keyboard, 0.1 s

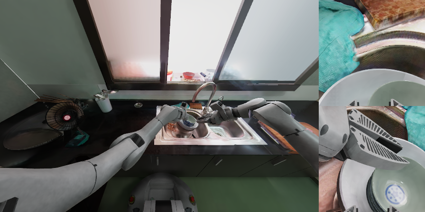R 314 522 481, -47 75 46, 67 -3 74, 28. L 245 589 601, 44 66 61, 85 -7 -53, 28. Base. Camera 615, 0 62 78, 100 0 0

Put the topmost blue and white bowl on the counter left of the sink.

R> d1 f4 s2 L> a1 f2 w1
